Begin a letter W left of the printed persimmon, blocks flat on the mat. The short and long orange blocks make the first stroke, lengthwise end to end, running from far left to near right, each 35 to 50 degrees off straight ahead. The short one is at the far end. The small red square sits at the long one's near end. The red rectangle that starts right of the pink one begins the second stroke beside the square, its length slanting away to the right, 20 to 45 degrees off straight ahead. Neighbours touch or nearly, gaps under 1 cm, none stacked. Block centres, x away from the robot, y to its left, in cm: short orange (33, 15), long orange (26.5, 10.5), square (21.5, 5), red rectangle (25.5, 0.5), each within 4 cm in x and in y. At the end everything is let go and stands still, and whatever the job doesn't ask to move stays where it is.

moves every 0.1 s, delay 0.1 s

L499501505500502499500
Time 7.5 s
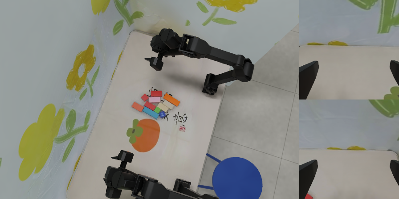C578 R496757365426563524530499595086 L454758232428565523530500595086

L497504518498506498500
L495509536496512496500
L496515555495518494500
L500522571493523493500
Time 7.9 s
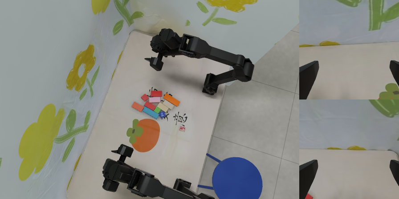C578 R496757365426563524530499595086 L452762245435570530544502590086

L507527585492528492500
L517534594491530492500
L531542599490532492500
L545547600489533492500
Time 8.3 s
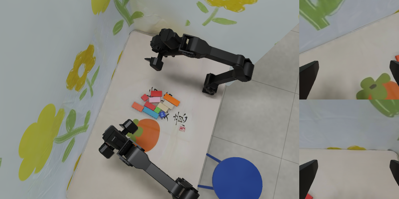C578 R496757365426563524530499595086 L459777282460581542576504564086

L557551595489533493500
L566553585489532494500
L572553573489530495500
L571548558490527497500
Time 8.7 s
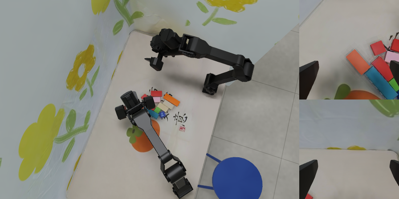C578 R496757365426563524530499595086 L485798316487591540597503524086

L563542543492522497500
L548532528495516498500
L529518516497509499500
L511507506499503500500
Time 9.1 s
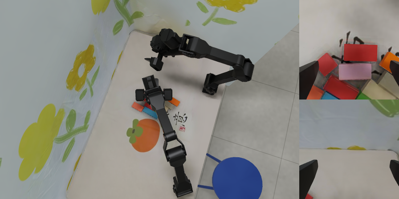C578 R496757365426563524530499595086 L505813329500594534600501500086

L501501502
L499500500
hold
hold
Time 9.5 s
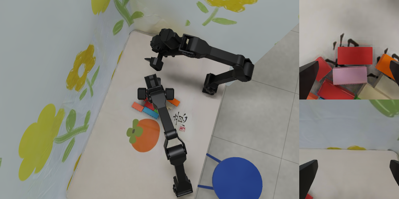C578 R496757365426563524530499595086 L505813329500594534600501499086

hold
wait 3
L501506501500501500488
L501512503500501500488
L502515504
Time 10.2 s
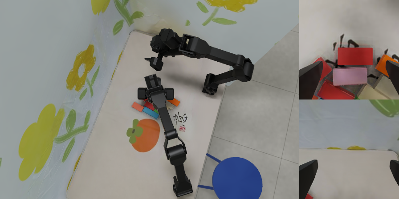C578 R496757365426563524530499595086 L506815330500594534600501499070

L502515504
L502514504
L502515504499501500500
L501515503
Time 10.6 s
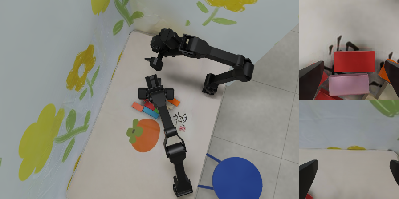C578 R496757365426563524530499595086 L506821331500594533600501498073

L501514502
L500514501
L501512500
L501507500
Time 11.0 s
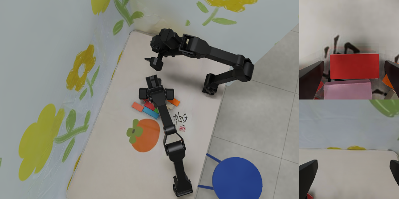C578 R496757365426563524530499595086 L507825331500594533600501498073

L500505500
L500505500
L501505500500500500483
L500502499500500500483
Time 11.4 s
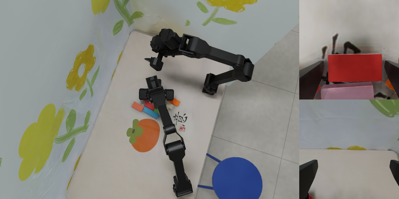C578 R496757364426563524530499595086 L507828331500594533600501498063

L500500500500500499494
hold
hold
hold
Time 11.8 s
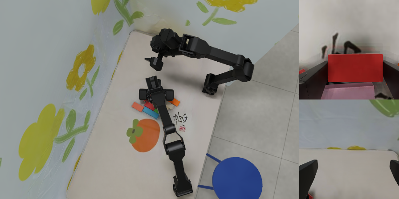C578 R496757364426563524530499595086 L506828331500594533600500498060

L500493500
L500488500
L500485500
L500484500
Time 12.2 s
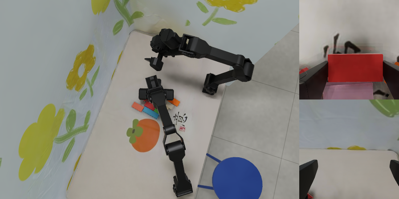C578 R496757364426563524530499595086 L506824331500594533600500498060

L500485500
L500486500
L500491500
L500497500
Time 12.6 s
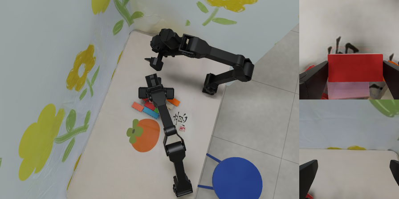C578 R496757364426563524530499595086 L506819331500594533600500498060

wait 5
L498500499500499500500
L496499496499496500500
L491500490498491499500
L485499484498485498500
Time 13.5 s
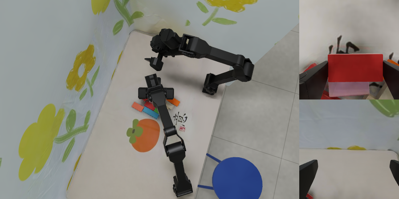C578 R496757364426563524530499595086 L505819330499595532600500503060

L480500478497480498500
L477500473497476498500
L474499469497473498500
L473500464496471498500
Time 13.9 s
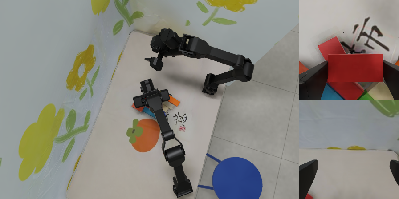C578 R496757364426563524530499595086 L496819320492596527594498534060

L473499460496468498500
L474500456497466498500
L475500454498464499500
L476500451498463499500
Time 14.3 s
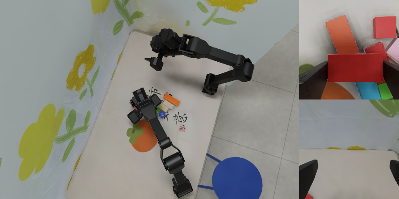C578 R496757364426563524530499595086 L487818305485597518573499568060

L479500449498463500500
L481501448498462501500
L484501447499463502500
L488501448500464502500
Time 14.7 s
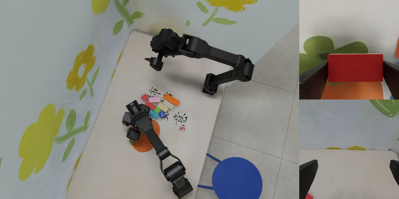C578 R496757364426563524530499595086 L478818282476597503523503597060

L491502450500465502500
L493502453499467503500
L495501455499470504500
L498501459500473504500
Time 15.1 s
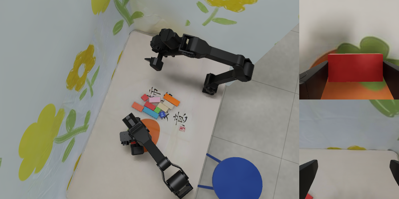C578 R496757364426563524530499595086 L474818263473596490477504597060

L499502464500476504500
L500501469500479504500
L501501475500483503500
L501500483500488502500
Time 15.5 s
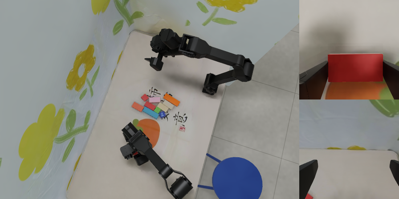C578 R496757364426563524530499595086 L475818250472594482450502587060

L500500489500493501500
L500500496
hold
hold
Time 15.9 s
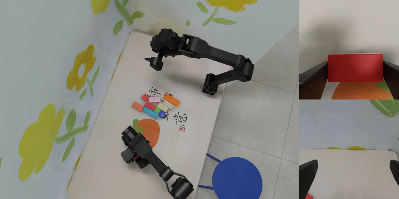C578 R496757364426563524530499595086 L475818248472594480445501583060

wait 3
L501506500
L500512500
L500515500
L500514500
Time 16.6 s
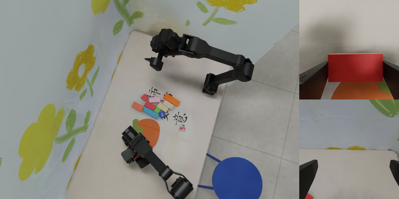C578 R496757364426563524530499595086 L475822248472594480445501584060

L501513499
L501513499
L500509500500500500507
L500506500
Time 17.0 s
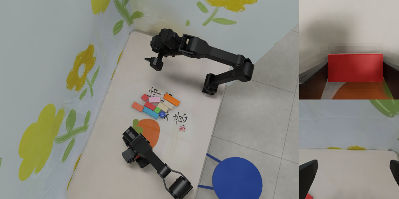C578 R496757364426563524530499595086 L475826248472594480445501584060

L500503500500500500515
L500502499499500500515
L500500500500500500509
hold
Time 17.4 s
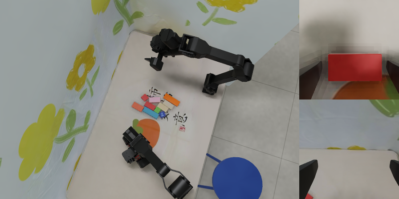C578 R496757364426563524530499595086 L475827247472594480445501584072

hold
hold
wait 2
L500494499
L500488500
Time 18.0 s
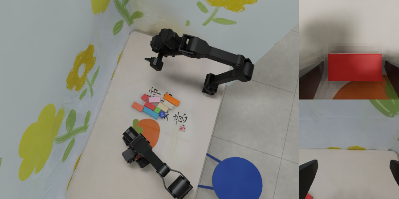C578 R496757364426563524530499595086 L475827248472594480445501584074

L500485501
L499489500
L500489500500500500473
L500487500500500500473
